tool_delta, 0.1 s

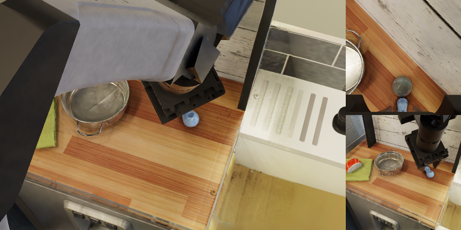R 19 575 348, -7 88 48, 89 -15 42, 39. Camera 596, 0 86 50, 100 0 0

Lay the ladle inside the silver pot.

R498499504499499501499
